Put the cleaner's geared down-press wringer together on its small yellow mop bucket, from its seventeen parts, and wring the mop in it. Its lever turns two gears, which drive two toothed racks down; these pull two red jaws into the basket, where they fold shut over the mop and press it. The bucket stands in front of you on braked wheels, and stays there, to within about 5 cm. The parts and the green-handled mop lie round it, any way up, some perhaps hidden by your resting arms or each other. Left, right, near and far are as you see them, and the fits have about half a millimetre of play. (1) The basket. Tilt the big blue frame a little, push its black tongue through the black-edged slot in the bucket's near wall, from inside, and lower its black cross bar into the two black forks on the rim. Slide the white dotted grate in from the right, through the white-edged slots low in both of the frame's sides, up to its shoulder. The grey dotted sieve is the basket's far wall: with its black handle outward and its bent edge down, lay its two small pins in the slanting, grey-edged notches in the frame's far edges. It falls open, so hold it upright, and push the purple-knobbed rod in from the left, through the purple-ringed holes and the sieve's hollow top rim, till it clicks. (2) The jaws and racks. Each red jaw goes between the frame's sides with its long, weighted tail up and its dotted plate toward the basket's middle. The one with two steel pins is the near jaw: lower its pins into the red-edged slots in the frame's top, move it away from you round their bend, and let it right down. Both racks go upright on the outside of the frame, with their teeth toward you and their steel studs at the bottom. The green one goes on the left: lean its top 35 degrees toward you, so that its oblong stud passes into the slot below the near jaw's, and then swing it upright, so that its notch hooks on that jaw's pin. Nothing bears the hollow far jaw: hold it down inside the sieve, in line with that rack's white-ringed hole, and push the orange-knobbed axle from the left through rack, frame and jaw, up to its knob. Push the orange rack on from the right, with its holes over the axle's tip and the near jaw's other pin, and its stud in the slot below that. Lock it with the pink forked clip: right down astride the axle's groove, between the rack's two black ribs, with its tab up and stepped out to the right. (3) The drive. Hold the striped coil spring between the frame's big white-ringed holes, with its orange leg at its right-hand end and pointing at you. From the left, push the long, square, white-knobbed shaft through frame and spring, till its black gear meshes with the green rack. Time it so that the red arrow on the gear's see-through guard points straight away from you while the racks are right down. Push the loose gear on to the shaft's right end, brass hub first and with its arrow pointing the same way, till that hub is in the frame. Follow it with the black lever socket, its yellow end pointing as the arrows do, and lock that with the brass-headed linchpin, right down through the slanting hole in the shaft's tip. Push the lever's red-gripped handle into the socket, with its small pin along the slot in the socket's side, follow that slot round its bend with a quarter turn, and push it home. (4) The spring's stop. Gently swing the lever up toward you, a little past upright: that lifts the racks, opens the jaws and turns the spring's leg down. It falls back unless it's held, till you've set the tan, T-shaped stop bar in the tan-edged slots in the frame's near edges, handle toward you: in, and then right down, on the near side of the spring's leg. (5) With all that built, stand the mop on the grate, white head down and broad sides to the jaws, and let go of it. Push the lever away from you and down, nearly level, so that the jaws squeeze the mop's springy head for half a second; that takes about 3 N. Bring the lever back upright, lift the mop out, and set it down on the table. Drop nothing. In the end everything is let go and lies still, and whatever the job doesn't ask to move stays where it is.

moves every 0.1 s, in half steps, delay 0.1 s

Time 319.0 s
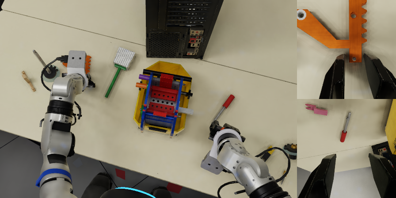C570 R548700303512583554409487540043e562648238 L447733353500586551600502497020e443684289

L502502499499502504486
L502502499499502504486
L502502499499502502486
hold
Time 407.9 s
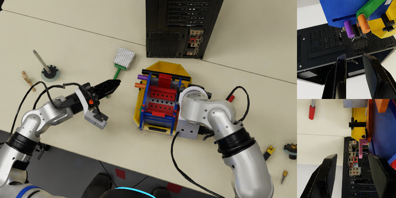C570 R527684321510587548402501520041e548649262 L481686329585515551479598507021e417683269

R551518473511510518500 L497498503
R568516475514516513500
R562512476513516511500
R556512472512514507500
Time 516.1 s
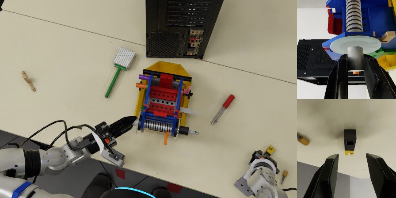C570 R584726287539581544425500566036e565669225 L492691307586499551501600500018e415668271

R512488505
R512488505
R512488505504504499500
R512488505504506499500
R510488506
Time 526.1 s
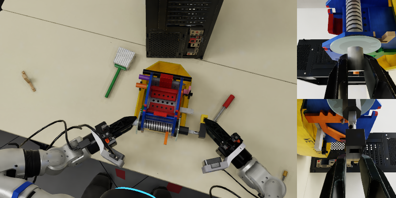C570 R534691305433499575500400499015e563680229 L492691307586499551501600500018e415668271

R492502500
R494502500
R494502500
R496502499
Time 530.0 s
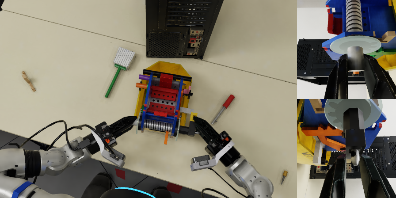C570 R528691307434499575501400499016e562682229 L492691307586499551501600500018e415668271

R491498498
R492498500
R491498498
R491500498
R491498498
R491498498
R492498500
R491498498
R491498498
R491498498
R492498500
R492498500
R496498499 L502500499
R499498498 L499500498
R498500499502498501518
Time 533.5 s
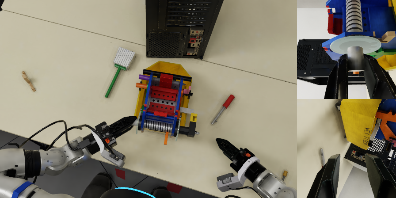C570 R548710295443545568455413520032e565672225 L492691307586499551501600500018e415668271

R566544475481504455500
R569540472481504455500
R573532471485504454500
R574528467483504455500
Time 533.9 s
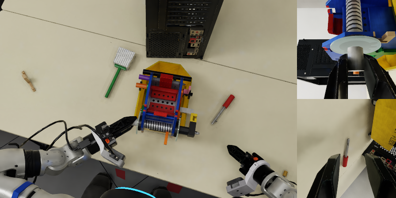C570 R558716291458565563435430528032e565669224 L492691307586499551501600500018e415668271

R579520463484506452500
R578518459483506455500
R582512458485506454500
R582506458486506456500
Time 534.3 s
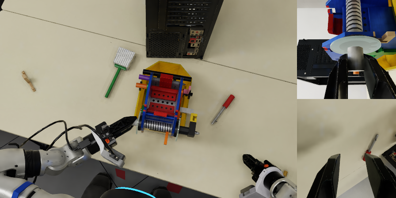C570 R570719285478579558419452535032e565664222 L492691307586499551501600500018e415668271

R560504468489504470500
R560500468489506470500
R570500459488508466500
R562498464489506470500
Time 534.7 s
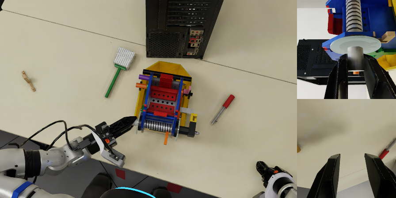C570 R580719280495585553413471539032e565660221 L492691307586499551501600500018e415668271

R558498469492504471500
R556498470490506474500
R557500467490506472500
R550500471492506477500
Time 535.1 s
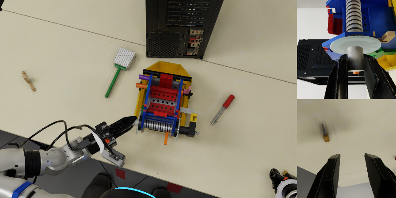C570 R589719275510587549410486542032e564656220 L492691307586499551501600500018e415668271

R542508478493504481500
R533516484494504487500
R529520485495504489500
R525518487495504491500
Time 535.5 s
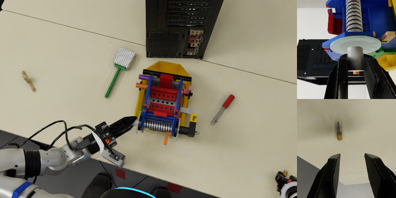C570 R593720273516586548410494542032e564657220 L492691307586499551501600500018e415668271

R525516487495504491500
R524516489495504491500
R523518487493504491500
R521512488494504493500
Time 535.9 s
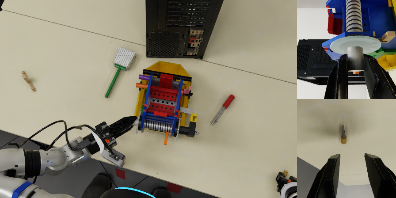C570 R594723273519586547410496543032e564659220 L492691307586499551501600500018e415668271

R518508484495504495500
R517506485495502495500
R513506486495502497500
R513504486497502497500
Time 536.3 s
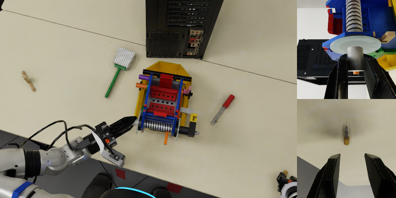C570 R596723273520586546410498543032e565660220 L492691307586499551501600500018e415668271

R511504487497504497500
R510502491
R507498496
R504498499
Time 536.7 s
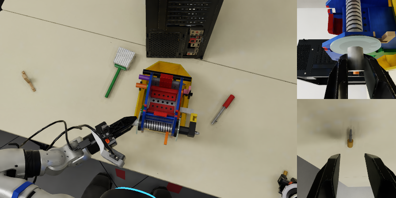C570 R596724272521587545410499544032e564660220 L492691307586499551501600500018e415668271

hold
hold
hold
hold
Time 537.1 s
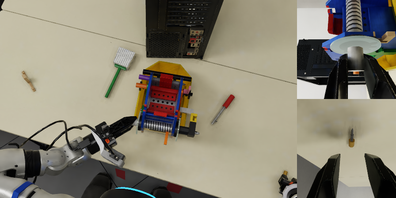C570 R597724272522587545410500544032e565661220 L492691307586499551501600500018e415668271

R504516507
R506528513
R509534510
R506526500493500498500
R506522500
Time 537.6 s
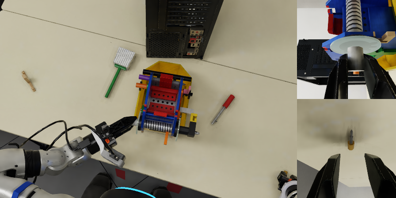C570 R598728274522586546411499545032e565665222 L492691307586499551501600500018e415668271

R503520503
R503522503
R504520505
R501514504
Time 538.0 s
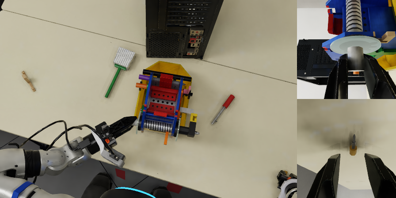C570 R599730275523587545411500546032e565668223 L492691307586499551501600500018e415668271

R501516504
R501516504
R499514504
R498508501
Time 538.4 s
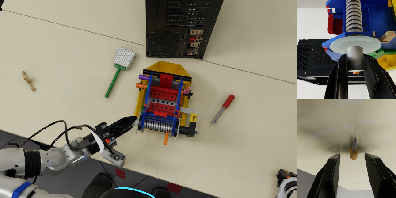C570 R600732276523587544411500546032e565670225 L492691307586499551501600500018e415668271

R496506501500498500468
R496504501500498500468
R496504501500498500483
R494504502501498502492
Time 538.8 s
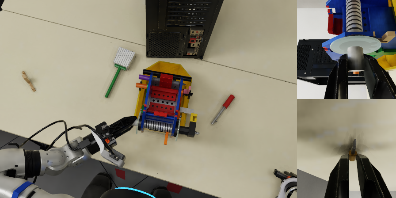C570 R600733276523587544411500546009e565671225 L492691307586499551501600500018e415668271

R494504502501498502492
R496504501499498502492
R496504501
R498504499
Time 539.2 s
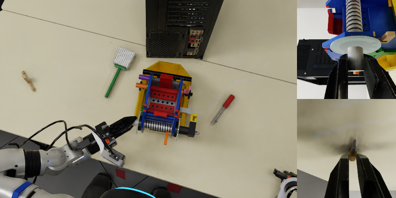C570 R600733276523586545411500545009e565671225 L492691307586499551501600500018e415668271

R499504496
R499502496
R497502497
R498502499
hold
R501502496
hold
R499474498
R498446499
R474430526512492507492
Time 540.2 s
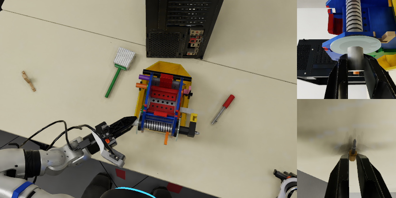C570 R599732275522588542411500545009e565670225 L492691307586499551501600500018e415668271

R452424559528484511492
R439440571533480515492
R438450576535480515492
R454460565530486512492
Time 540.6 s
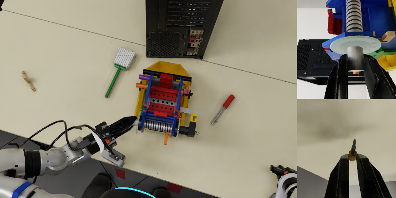C570 R591723281511585552408490537009e565664223 L492691307586499551501600500018e415668271

R453460561530484512492
R445460563533482514492
R452458559530484512492
R450456558531486514492
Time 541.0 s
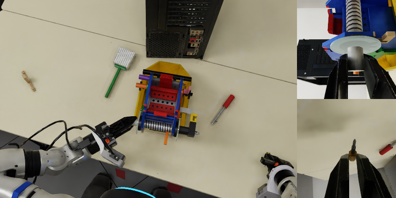C570 R582720289498578563406477525009e565665223 L492691307586499551501600500018e415668271

R444452558533484515492
R451452553530486512492
R450448550531484514492
R443442549533484515492
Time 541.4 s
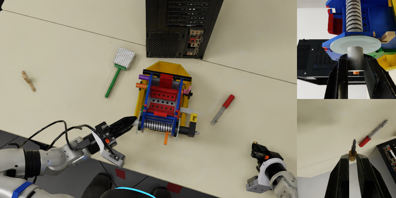C570 R573716295486568571407466513009e565667224 L492691307586499551501600500018e415668271

R450444545533486514492
R444438545534484517492
R434430546537482521492
R424420547542480523492
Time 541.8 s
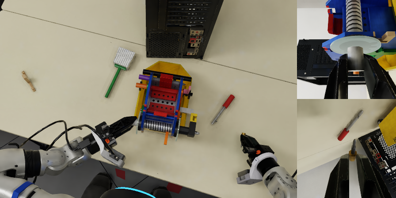C570 R563711301472556578410456499009e565669224 L492691307586499551501600500018e415668271

R423412543544480523492
R427410535543480525492
R429408528543480525492
R431404522543480525492
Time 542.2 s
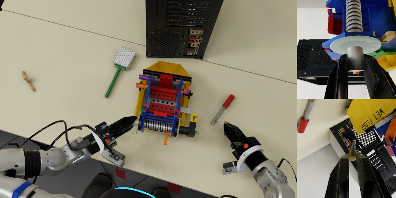C570 R549701306455535582419445479009e565672225 L492691307586499551501600500018e415668271

R432400517543480527492
R433400513541480528492
R434402508541480528492
R454426500533486520492
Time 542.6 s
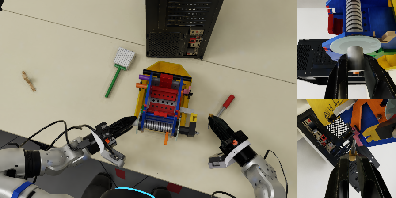C570 R537690308441511580432439459009e564676226 L492691307586499551501600500018e415668271

R476452494524494512492
R490470493516498506492
R490474493516498504492
R491476492515498502492
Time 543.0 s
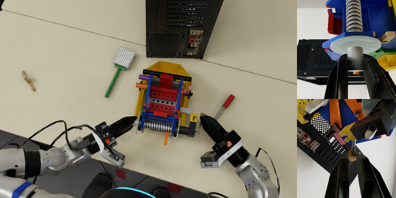C570 R532686306437501578439438451009e564678226 L492691307586499551501600500018e415668271

R493476496513500502492
R496474499513500501492
R499472502511500501492
R501476504511502501492
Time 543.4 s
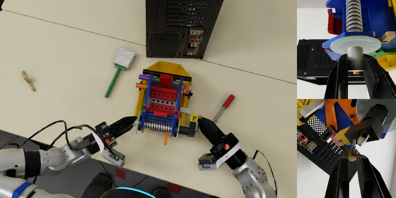C570 R531686305436498577440439449009e563678225 L492691307586499551501600500018e415668271

R501476504511502501492
R501476504510502499492
R501480504506500500492
R501488502
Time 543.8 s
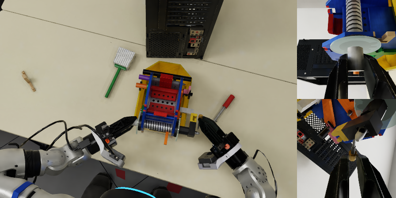C570 R531684305437496577440440447009e563679225 L492691306586499551501600500018e415668271

R502494501
hold
hold
hold
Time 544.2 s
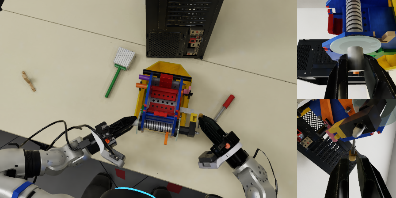C570 R531683305436495577440441447009e563678225 L492691306586499551501600500018e415668271

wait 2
R499500498
R498502494
R496502493
R495502491
R495500495
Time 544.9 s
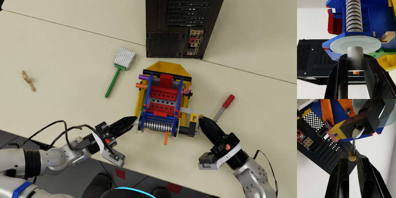C570 R531684305437495577440440447009e563678224 L492691306586499551501600500018e415668271

R495500497
R494500500
R494502500
R496502499
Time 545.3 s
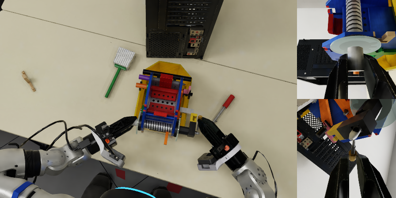C570 R531683304437495577440440447009e563678224 L492691306586499551501600500018e415668271

R496502499
R496502499
R498502501
R498504499
R499506496
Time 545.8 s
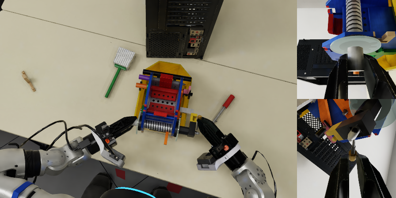C570 R530683304437495577440440447009e563678224 L492691306586499551501600500018e415668271

R498508494
R496508495
R496506495
R496506495
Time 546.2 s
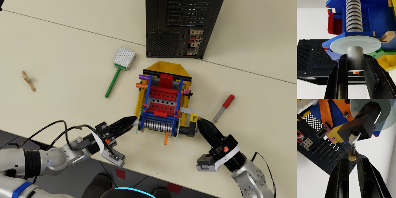C570 R530684304437495577440440447009e563679223 L492691306586499551501600500018e415668271

R496508493
R498508492
R498506494
hold
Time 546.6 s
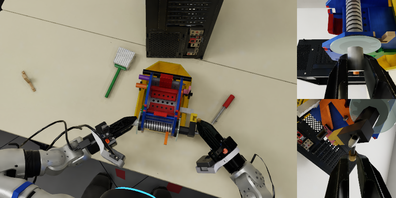C570 R530685303437495577440440447009e563679222 L492691306586499551501600500018e415668271

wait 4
R499502498
R499504496
R499506496
R501504496
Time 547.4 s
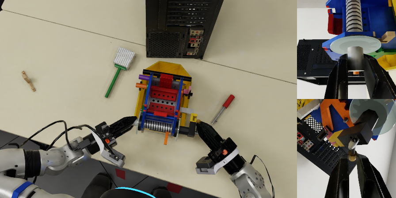C570 R530686302437495577440440447009e563679222 L492691306586499551501600500018e415668271

R501504496
R501506496
R499504498
R499504498
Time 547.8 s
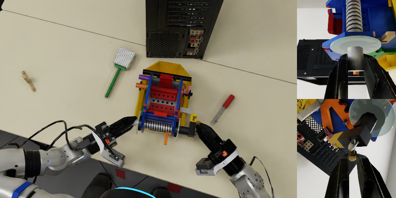C570 R530686301437495577440441446009e563679222 L492691306586499551501600500018e415668271

hold
hold
hold
hold
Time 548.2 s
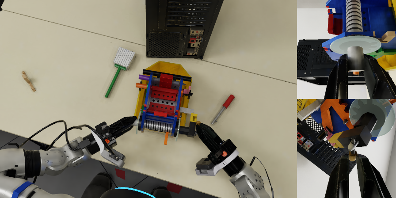C570 R530686301437494577440441446009e563679221 L492691306586499551501600500018e415668271

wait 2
R500502500 L500500500498500501514
R501500502 L500500500498500501510
R501500502498500501518 L478502490498500501507
R501500502498500501518 L455502482
R519498480500502500513 L447502475495502504500
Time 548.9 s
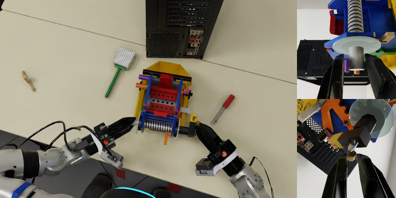C570 R529687301436495577440440447018e563679221 L490691305586499551501600500027e414666269

R539498460 L454502476490508503500
R549500469495510497505 L465506485483514505500
R550502494490516494505 L470512496477514507500
R547514520479522493500 L462524507476508517500
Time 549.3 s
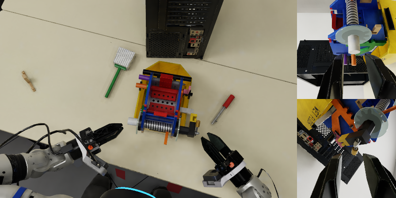C570 R535691295438501579438438452028e563675217 L482691301589504545498600495027e413657264

R543526536473526491500 L451538512479504529500
R537532542468528490500 L459536530485504527500
R536540540464528491500 L470526548487508518500
R534542538462528492500 L482514559488510510500
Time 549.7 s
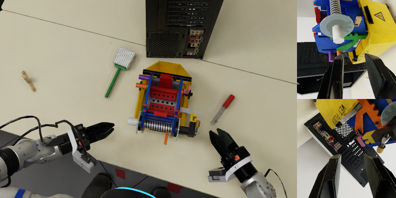C570 R542696301451518585428436472030e564672218 L477696303591520537484598485027e413654263

R531542537462528490500 L483508563490508507500
R526542534462528490500 L485502544495504504500
R523540531462526490500 L487500527
R520540528462524490500 L491498513
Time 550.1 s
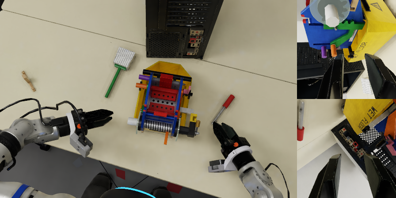C570 R546703307466541585421439498030e565673224 L475698310592525530480596481027e414660268

R520538526461524488500 L495498512
R517538522461524488500 L495498512
R514536521459522489500 L495498512
R511532518459522487500 L498496509
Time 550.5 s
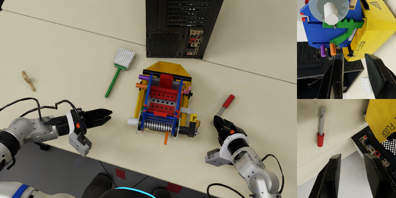C570 R549709312482561577417448522030e564675232 L475698311592526530479596481027e414660268

R511528516461522486500 L499496504
R512524513462520484500
R512520513462520484500
R512514513462520482500
